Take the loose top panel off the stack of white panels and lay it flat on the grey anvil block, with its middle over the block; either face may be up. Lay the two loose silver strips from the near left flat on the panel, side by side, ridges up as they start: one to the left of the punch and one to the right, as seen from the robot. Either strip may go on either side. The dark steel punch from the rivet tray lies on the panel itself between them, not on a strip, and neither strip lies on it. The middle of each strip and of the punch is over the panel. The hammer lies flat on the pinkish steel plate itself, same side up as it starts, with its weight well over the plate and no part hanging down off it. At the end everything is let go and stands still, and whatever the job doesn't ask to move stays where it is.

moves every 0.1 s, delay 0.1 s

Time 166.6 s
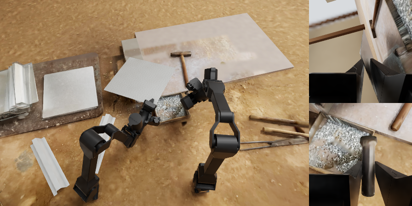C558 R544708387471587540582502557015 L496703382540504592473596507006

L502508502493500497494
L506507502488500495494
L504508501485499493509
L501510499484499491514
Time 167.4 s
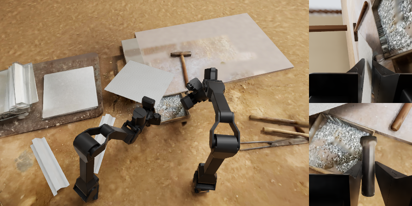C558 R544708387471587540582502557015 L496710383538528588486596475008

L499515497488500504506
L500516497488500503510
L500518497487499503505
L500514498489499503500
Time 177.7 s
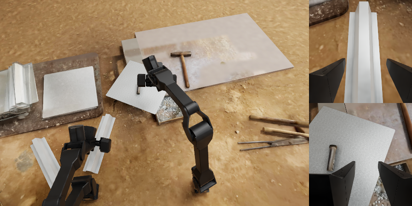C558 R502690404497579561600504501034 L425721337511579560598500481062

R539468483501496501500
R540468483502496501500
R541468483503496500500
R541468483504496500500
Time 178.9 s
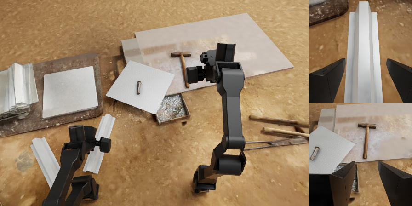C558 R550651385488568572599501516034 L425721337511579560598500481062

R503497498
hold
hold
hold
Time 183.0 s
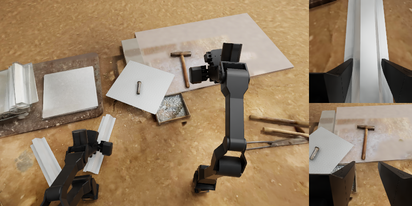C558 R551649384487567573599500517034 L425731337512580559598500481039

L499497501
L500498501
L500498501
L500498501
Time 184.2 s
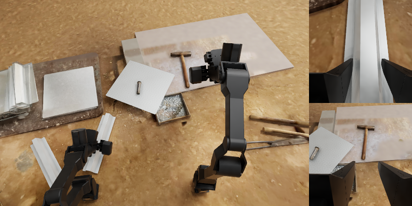C558 R551649384487567573599500517034 L425729337511579560598500481039

L501482506
L503480511500501500490
L504480515
L503489510
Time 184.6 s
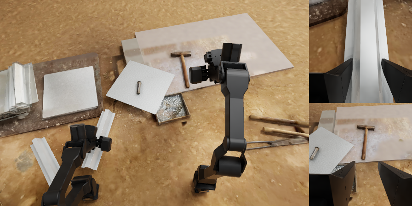C558 R551649384487567573599500517034 L426722340512579560598500480039

L501497503
L500502499
hold
hold
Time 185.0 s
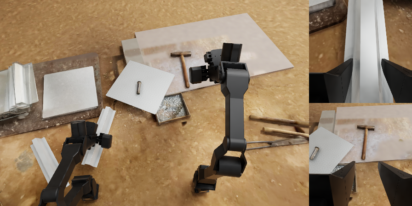C558 R551649384487567573599500517034 L426720342512579560598500480039

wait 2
L500499501
L501496505
L503491511499501500490
L505487517500502500490
L507483523
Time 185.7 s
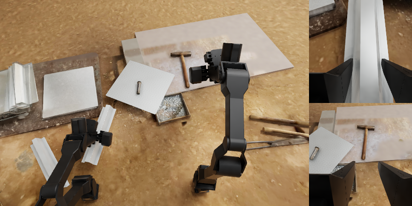C558 R551649384487567573599500517034 L427718345512580559598500479039

L509480528500502500490
L511477533
L514477537500503500490
L519478541500503500490
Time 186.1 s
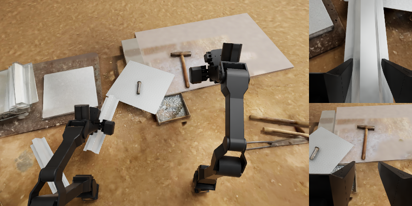C558 R551649384487567573599500517034 L431710357514579559597500476039

L522479544500503500490
L527481546500503500490
L531483548500503500490
L534486548500503500490
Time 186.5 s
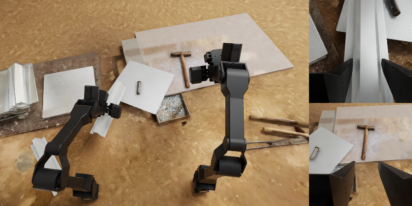C558 R551649384487567573599500517034 L441702375517580558596500472039

L537490547501503500490
L540494545501503500490
L544497542500503499490
L546501539500503499490
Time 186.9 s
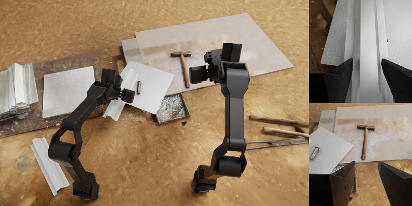C558 R551649384487567573599500517034 L456699394519579558595500468039

L546504534501503500490
L545507530501503500490
L544508526501503500490
L543510521
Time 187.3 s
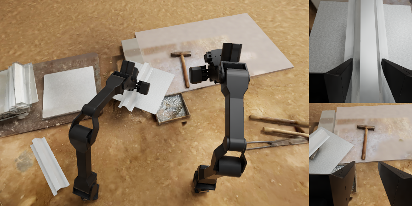C558 R551649384487567573599500517034 L474702407522579557593500463039

L539511517500502500490
L534512513500502499490
L530510509
L523509506500501500490
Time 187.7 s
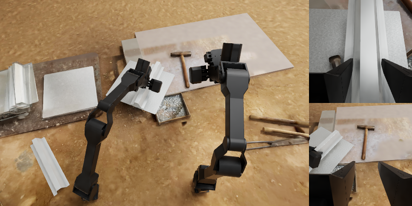C558 R551649384487567573599500517034 L489707413524579556592500461039

L517507504
L510503503
L504502501
hold
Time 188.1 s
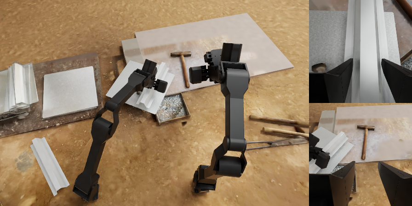C558 R551649384487567573599500517034 L495710415525579556591500460039

hold
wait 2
L500505500
L500512500
L500511500
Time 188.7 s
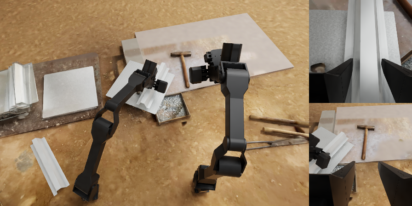C558 R551649384487567573599500517034 L495711415524579556592500460039

L500510500
L500512500
L500512500
L500509500
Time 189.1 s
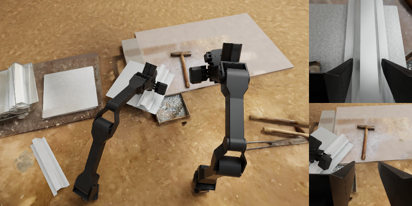C558 R551649384487567573599500517034 L495716415524579556592500460039

L500506500
L500505500
L500504500500501500518
L499502499500501500518
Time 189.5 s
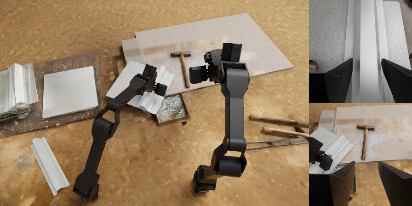C558 R551649384487567573599500517034 L495718415524579556592500460039

L499500500500500500518
hold
L500492499501500499500
L500484499502500499500
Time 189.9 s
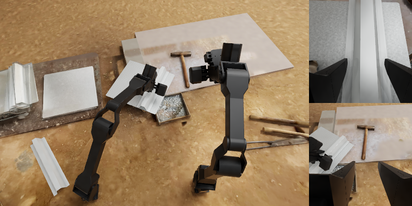C558 R551649384487567573599500517034 L495717415525578557592500460056

L498475497505500498506
L498467496507500496506
L497480497504500498500
L499494498
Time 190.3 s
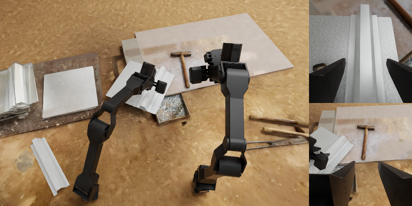C558 R551649384487567573599500517034 L495707414528573562591500460062

L499502499
L500503499
hold
hold
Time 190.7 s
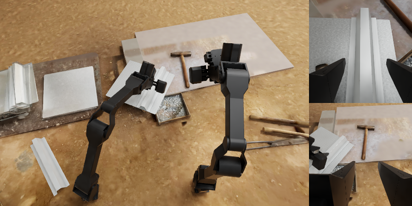C558 R551649384487567573599500517034 L495706414528573562591500460062

hold
L496500501
L484500503500498500500
L468498506500496500500
L451496508500494501500
L436495507499493502500
L423496503498491502500
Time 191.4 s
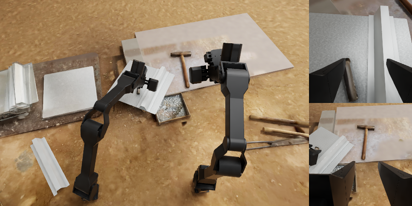C558 R551649384487567573599500517034 L480706416523574563594500466062

L412496498498490501500
L403497491498488501500
L397497482498487501500
L395498471498486501500
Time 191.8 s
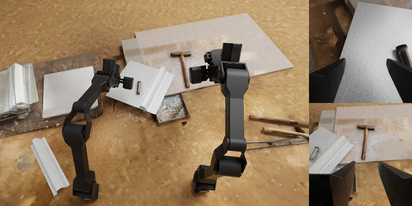C558 R551649384487567573599500517034 L444704414512576564598501480062

L395500460498486501500
L399502449498485501500
L405504439498484501500
L415506430498484500500
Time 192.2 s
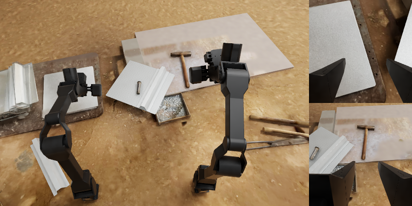C558 R551649384487567573599500517034 L402704397498578563600502501062

L425508423498484500500
L437510419499484500500
L448512418499484500500
L461513419499485500500
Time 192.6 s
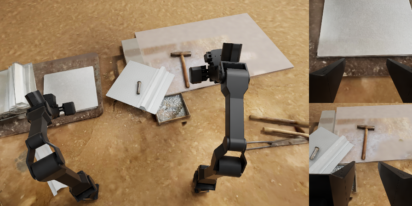C558 R551649384487567573599500517034 L373707366484579559597502524062

L471515422500485500500
L482517427500486499500
L490517433500487499500
L497517440500487500500
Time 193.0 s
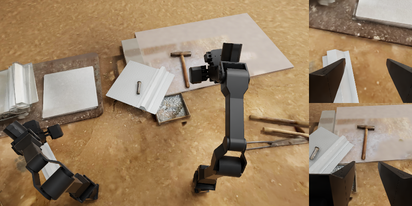C558 R551649384487567573599500517034 L363712335473579554590501543062

L501517448500488500500
L504515457500490500500
L505513465500492500500
L506511474500494500500
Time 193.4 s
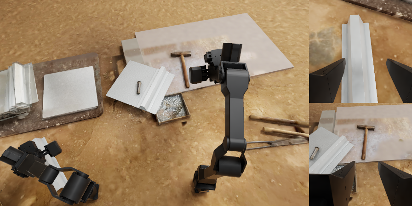C558 R551649384487567573599500517034 L363719315465580550582501557062

L505508482501495500500
L503505490
L501502496
hold
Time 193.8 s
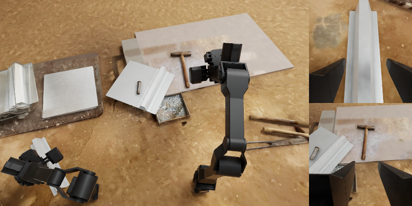C558 R551649384487567573599500517034 L365721308462579548579500562062

hold
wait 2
L500505500
L499509500
L499512500
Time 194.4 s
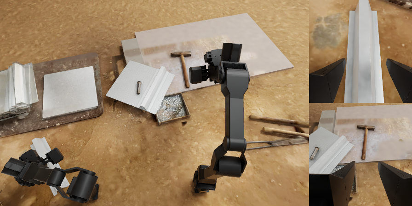C558 R551649384487567573599500517034 L365722308462579548579500562062

L500511501
L500506500
L500506500
L499507500
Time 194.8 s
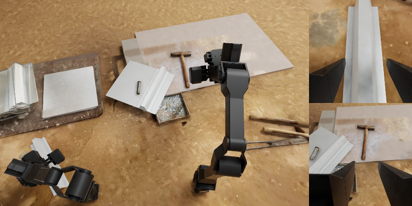C558 R551649384487567573599500517034 L365726308462579548579500561062

L500508500
L500507500
L500506500
L500505500
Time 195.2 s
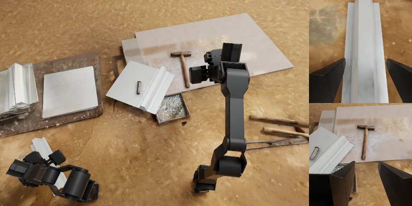C558 R551649384487567573599500517034 L365729308462579548579500561062

L499505499
L500505499
L500505500
L500503500
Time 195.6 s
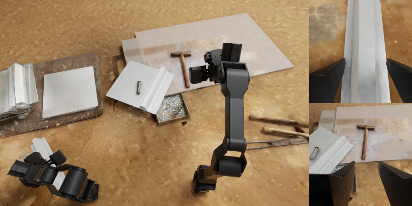C558 R551649384487567573599500517034 L365730308462579548579500562062

L500503500
L500504500
L500503500500500500460
L500501500500500500460
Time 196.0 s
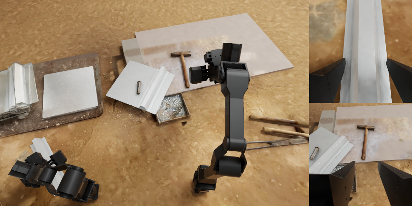C558 R551649384487567573599500517034 L364732308462579548579500561054

L500500500500500500460
L500500500500500500462
L500501500500500500462
L500501500500500500462
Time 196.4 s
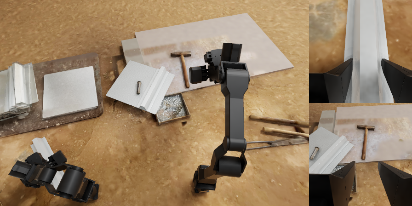C558 R551649384487567573599500517034 L364732308462579548579500562039

L500499500
L500496500
L500494500
L499492500
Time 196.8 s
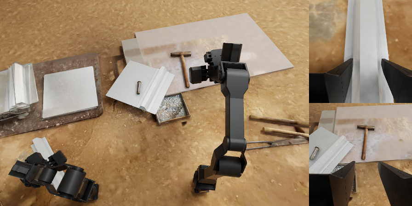C558 R551649384487567573599500517034 L365731308463579548579500561039

L498494501
L498497500
hold
hold
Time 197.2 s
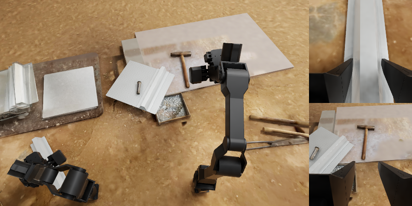C558 R551649384487567573599500517034 L365730308462579548579500561039

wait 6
L501494501
L501488502
L504480505500503500490
L506475508500506500490
L512469517500510500490
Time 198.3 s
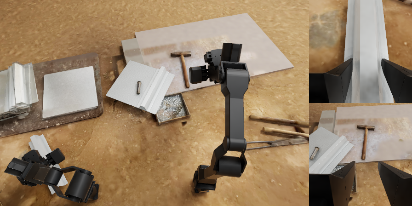C558 R551649384487567573599500517034 L365724310463579549580500560039

L517467524500513500490
L518471525500512500490
L517475524500511500490
L510487514500506500490
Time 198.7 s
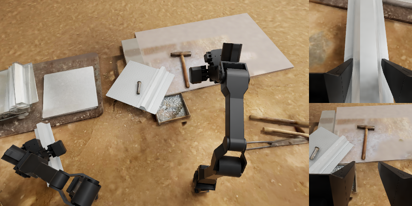C558 R551649384487567573599500517034 L371712319472579555589500545039

L503496505
hold
hold
hold
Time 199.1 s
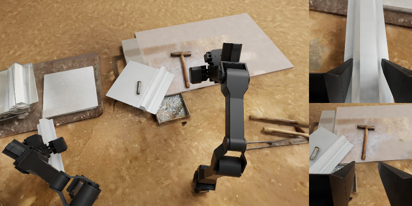C558 R551649384487567573599500517034 L373709321473579556591501542039

L500499501
L498496507500502500490
L496491516500504500490
L495487526500506500490
L494483535500508500490
L495482544500510500490
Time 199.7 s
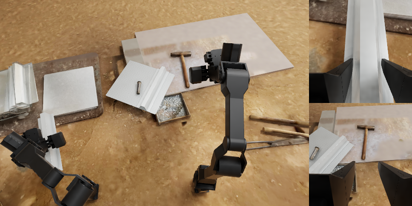C558 R551649384487567573599500517034 L371706329477579557593501537039

L498481554500511501490
L503482563500512500490
L509484570501513500490
L517487577501514500490
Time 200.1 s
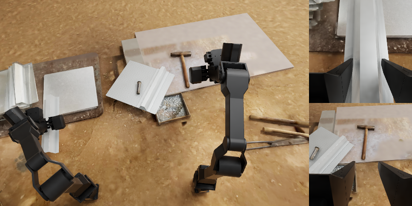C558 R551649384487567573599500517034 L371699352486579560598501521039

L527491582501514500490
L537494584501515501490
L549499583501515500490
L560503581501515500490
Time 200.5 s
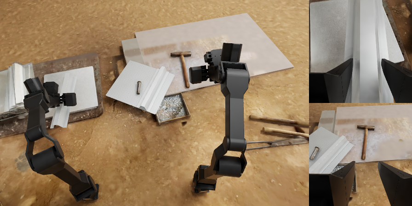C558 R551649384487567573599500517034 L383696384499578562600501501039

L569507576501514500490
L576511568501514500490
L580514558501514499490
L581516548501513499490
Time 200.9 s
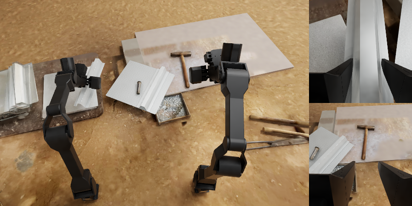C558 R551649384487567573599500517034 L412701414512578562598501480039

L579517539501511500490
L574517529501510500490
L567515521501509499490
L554513514501507499490
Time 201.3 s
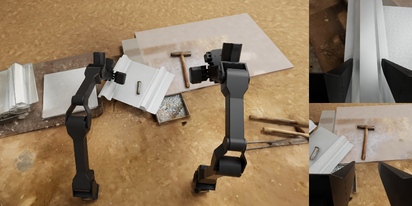C558 R551649384487567573599500517034 L443708428522577560594501465039

L540509509501505500490
L523506504
L508502502
hold
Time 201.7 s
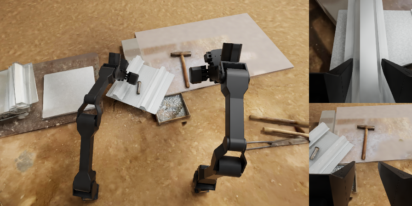C558 R551649384487567573599500517034 L457712431526577559591501459039

hold
hold
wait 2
L500505500
L500508500498500501490
